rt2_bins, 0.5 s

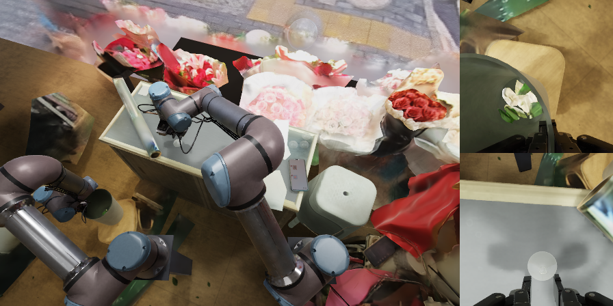R 522 257 47, 0 0 -100, 26 97 0, 27. L 261 836 -340, 2 -7 -100, -42 90 -7, 5. Camera -81 -23 1033, 46 3 -89, 2 -100 -2

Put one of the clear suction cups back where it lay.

0 128 128 128 128 128 128 173 128 128 128 128 128 128 253
